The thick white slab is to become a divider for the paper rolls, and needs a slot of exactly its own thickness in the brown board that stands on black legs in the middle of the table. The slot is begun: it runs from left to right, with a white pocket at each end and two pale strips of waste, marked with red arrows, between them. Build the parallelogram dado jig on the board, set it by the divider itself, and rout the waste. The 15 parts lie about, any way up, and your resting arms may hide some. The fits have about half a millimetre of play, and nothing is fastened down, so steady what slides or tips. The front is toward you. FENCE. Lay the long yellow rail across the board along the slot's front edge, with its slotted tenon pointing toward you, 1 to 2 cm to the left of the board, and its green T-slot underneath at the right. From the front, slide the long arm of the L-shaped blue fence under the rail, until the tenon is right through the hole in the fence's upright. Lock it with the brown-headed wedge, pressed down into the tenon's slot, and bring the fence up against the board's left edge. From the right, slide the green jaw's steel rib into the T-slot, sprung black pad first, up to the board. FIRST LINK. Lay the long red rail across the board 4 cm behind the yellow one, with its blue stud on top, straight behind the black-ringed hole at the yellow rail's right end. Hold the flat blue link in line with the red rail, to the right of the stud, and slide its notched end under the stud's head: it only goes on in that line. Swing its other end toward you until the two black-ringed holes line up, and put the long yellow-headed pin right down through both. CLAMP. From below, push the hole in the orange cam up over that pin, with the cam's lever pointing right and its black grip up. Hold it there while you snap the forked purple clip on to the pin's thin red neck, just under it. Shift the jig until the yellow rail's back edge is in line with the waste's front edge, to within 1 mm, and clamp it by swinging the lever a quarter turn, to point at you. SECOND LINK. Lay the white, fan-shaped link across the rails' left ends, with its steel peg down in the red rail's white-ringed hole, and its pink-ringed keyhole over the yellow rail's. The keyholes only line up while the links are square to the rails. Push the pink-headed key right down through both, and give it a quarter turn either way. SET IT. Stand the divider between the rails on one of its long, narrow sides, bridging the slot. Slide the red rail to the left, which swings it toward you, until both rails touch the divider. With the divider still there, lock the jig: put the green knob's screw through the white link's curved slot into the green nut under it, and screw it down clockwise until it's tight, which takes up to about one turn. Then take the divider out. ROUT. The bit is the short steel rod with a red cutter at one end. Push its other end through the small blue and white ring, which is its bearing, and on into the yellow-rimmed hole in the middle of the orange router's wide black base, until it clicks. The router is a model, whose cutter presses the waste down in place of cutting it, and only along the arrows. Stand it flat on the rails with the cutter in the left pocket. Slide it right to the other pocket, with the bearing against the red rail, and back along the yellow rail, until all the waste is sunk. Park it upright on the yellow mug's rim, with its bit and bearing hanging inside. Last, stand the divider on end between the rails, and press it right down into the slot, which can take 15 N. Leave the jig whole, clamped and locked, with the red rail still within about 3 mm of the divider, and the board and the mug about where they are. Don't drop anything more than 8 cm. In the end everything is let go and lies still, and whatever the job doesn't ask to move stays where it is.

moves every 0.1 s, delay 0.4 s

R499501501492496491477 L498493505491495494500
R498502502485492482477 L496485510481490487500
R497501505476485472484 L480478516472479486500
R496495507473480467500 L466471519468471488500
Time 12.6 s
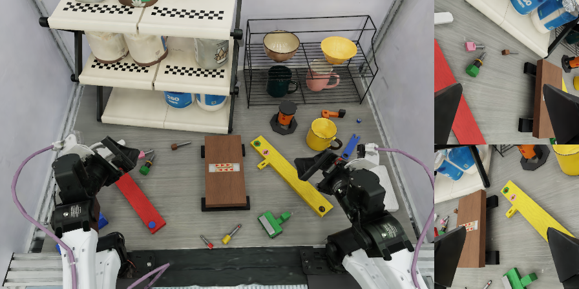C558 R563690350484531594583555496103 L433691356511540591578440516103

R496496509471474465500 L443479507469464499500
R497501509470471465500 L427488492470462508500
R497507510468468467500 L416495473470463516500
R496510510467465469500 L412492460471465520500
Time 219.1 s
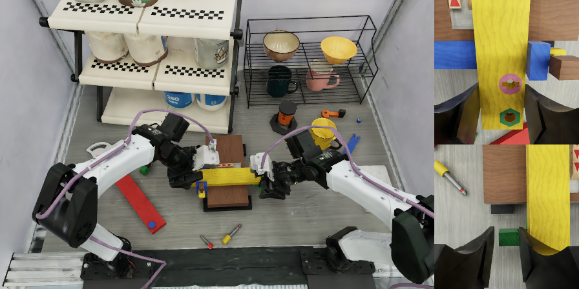C558 R528716341423564503500494600030 L479720353550586501506498400050

R503502500
hold
hold
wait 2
R500500501498498502500
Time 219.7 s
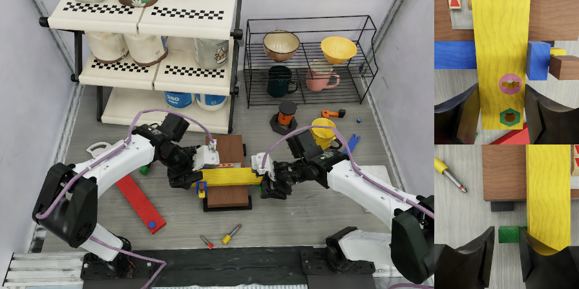C558 R529717341423564503500495600029 L479720353550586501506498400050

R501499502497495505500
R500499502498495505500
R497496502499496504500
R494492502502496504500
R494493502501497503500
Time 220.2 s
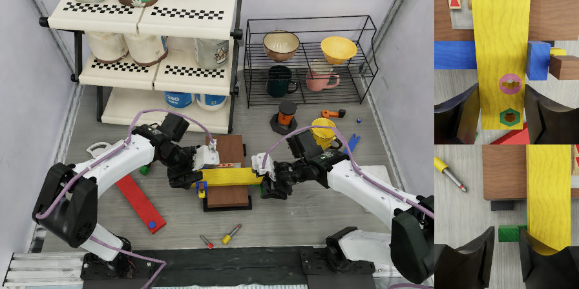C558 R529717341423564503500495600029 L479720353550586501506498400050

R494493503501498503500
R494493503501498503500
R494493503501499503500
R495493503
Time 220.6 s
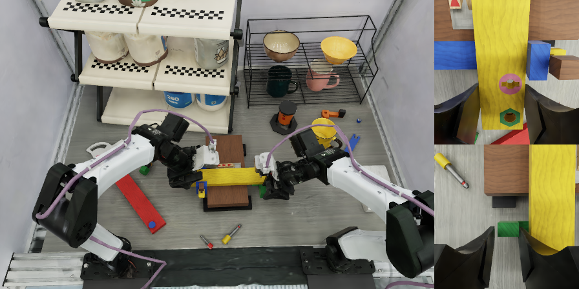C558 R531718341422563500498498600029 L479720353550586502505499400050

R497495503
R498496503
R499498503
R500499502
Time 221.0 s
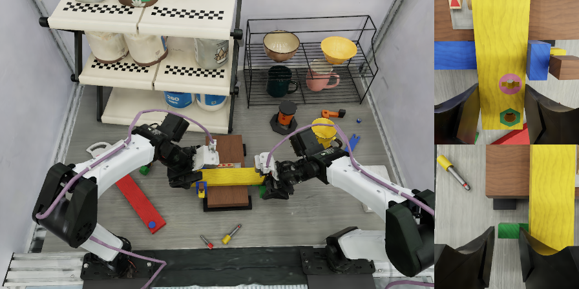C558 R530718341421562498496498600029 L479720353550586502505499400050

hold
hold
R500500501500500499495
R500500501500500499495
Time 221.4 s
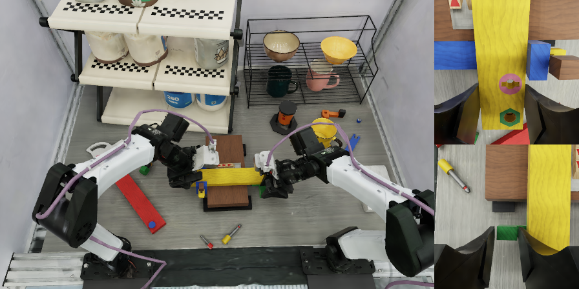C558 R529716341420561498496497600029 L479720353550586502505499400050

R500500501500500499495
R501502501500501499495
R501502501500501499495
R501502501500500499495
R501502501500500499508
R501501501
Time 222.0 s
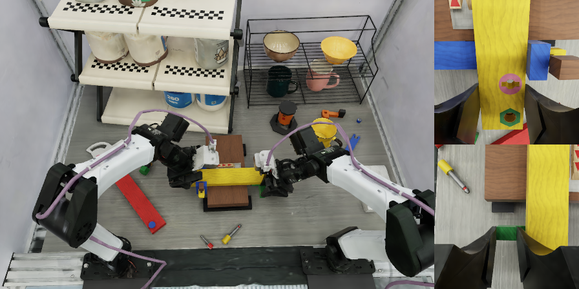C558 R529716342420560498496497600025 L479720353550586502505499400050

R501502501
hold
hold
hold
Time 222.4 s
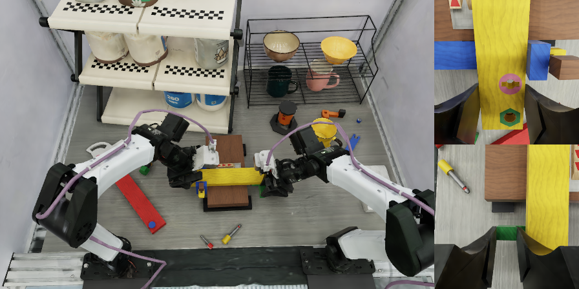C558 R529716342420561498496497600024 L479720353550586502505499400050

hold
R498501500
R496500500501500500500
R494500501
R492500501
R491500501
R491500501
R491499501
R491499501
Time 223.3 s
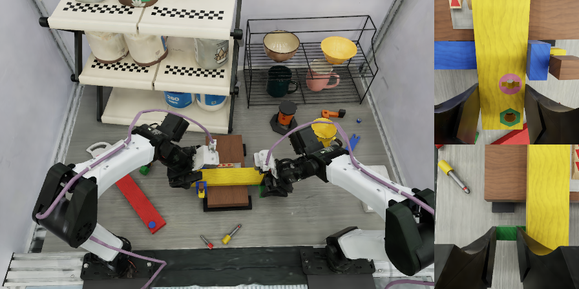C558 R529716342421561498496498600024 L479720353550586502505499400050

R491499501
R491498501502499503500
R491498501502499503500
R491498501502499503500
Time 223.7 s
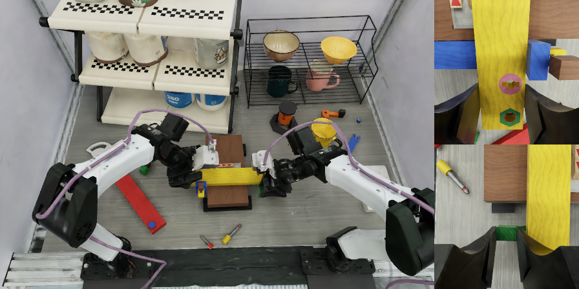C558 R528717342422562499497498600025 L479720353550586502505499400050

R491498501502498503500
R491498501502498503500
R491498501502498503500
R491498501502498503500
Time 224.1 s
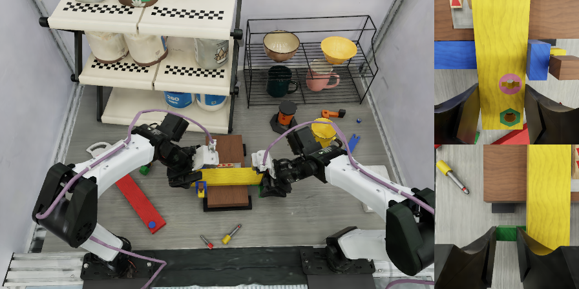C558 R528717342422563499498499600025 L479720353550586502505499400050

R491498501502498503500
R491498501502498503500
R491498501502498503500
R491498501502498503500
R491498501502498503500
R497499500502498503490
R501500500502498502490
R502500500502498502490
R499499499502495504490
R496497498502492505490
R494496497502495505490
R491496498502498504490
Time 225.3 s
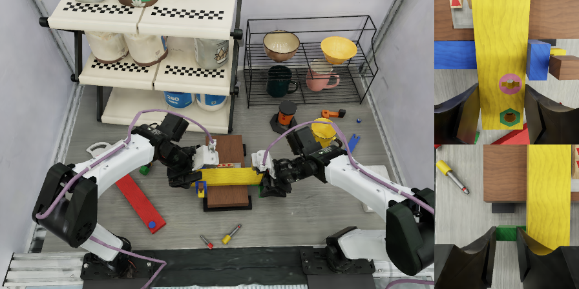C558 R528717342422563499497498600025 L479720353550586502505499400050

R492497497502496504490
R493497498502494504490
R491497498503496504490
R488497498503499504490
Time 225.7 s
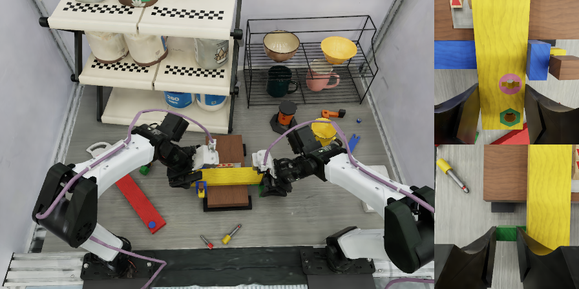C558 R529717342422562498496498600025 L479720353550586502506499400050

R489497498503497505490
R490497498503495504490
R495499498501498503490
R496501498501500502490
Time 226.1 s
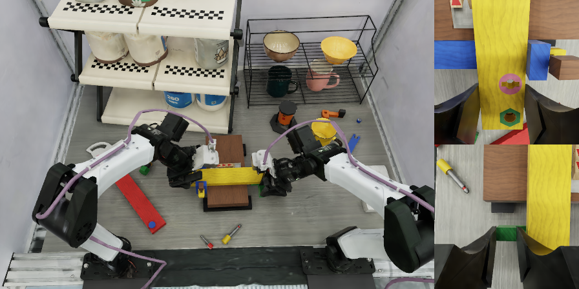C558 R528717342422562498496498600025 L479720353550586502506499400050

R496501498
R496501498
R496501498
R496501498
R497501498
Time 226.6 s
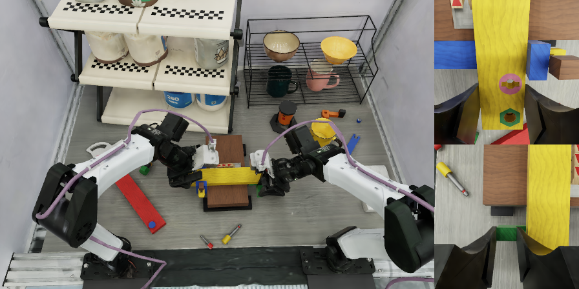C558 R527716342421562498496498600024 L479720353550586502506499400050

R497501498
R498501498
R498501498
R498500498
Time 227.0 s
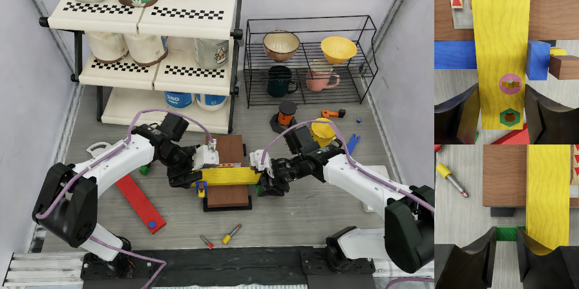C558 R527716342421562499496498600024 L479720353550586502506499400050

R498501498
R498500498
R498500498
R499500498
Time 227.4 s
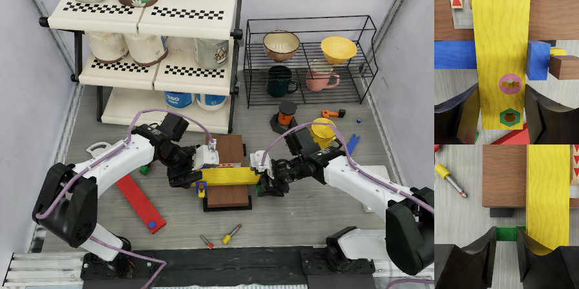C558 R527717342421561499497496600024 L479720353550586502506499400050

R499500498
R499500498
R499500498
R499500498
R499500498
R498500497500497501490 L500500498
R498499497500495501490 L500499498
R496499496500497501490 L500499497
R495498496500499501490 L500500496
R496499495 L500500496
R497499495499498501490 L500500496
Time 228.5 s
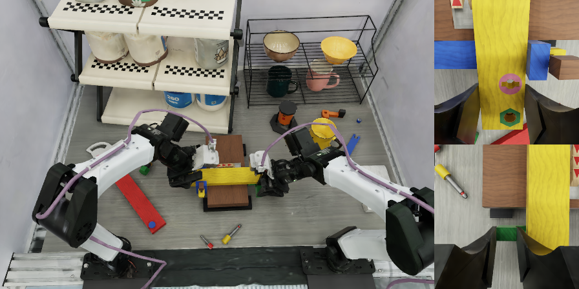C558 R526717342421561499496496600024 L479720353550586502506499400050

R498500495499499501490 L500500496
R498500495498500500490 L500500496
R498500495 L500500496
R498500495 L500500496
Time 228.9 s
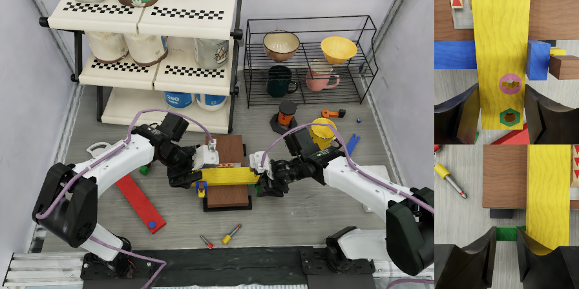C558 R526717342421561500496495600024 L479720353550586502506499400050

R498500495 L500501496
R499500495 L500501496
R499500495 L500501496
R499500495 L500501496
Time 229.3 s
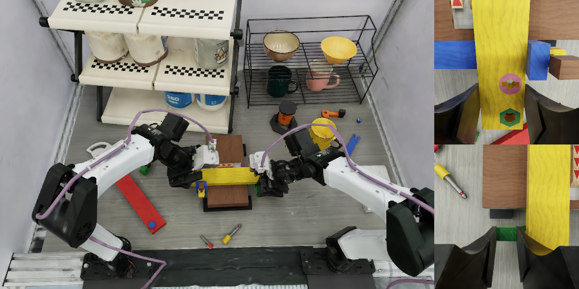C558 R526717342421561500496495600024 L479720353550586502506499400050

R499500495 L500501497
R499500495 L500501497
R499500495 L500501497
R499500495 L500501497
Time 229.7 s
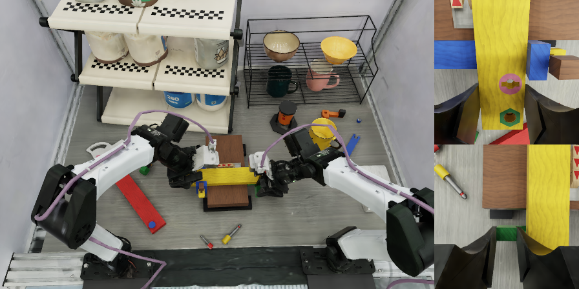C558 R526717342421561500496495600024 L479720353550586503506500400050

R499500495 L500501497
R499500495 L500501498
R499500495 L500501497
R499500495 L500500498
R499500495 L500501498
R499500495 L500501498
R499500498499500500514 L499501499499500500515
R499500500500500500508 L499501500500500501515
R499500500500500500507 L499501500500500501514
R503500501 L492502506501496503500
R505501500498502499500 L490503508500494503500
